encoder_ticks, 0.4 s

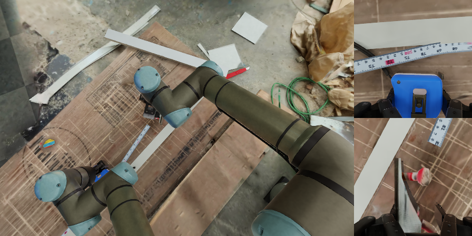R joints 88 -55 86 -120 -91 56, 679 -104 39, -1 0 -100, 85 53 -1, 58. L joints 85 -57 94 -127 -91 -2, 653 283 16, 0 0 -100, 4 100 0, 65. Camera 484 -23 842, 12 -12 -99, -70 -71 0
3048,1418,3025,679,1017,2689,58,3011,1400,3116,598,1017,2021,65

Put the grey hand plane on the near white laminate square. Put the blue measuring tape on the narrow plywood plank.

2973,1374,3040,706,1023,2507,18,3011,1407,3103,604,1017,1909,25
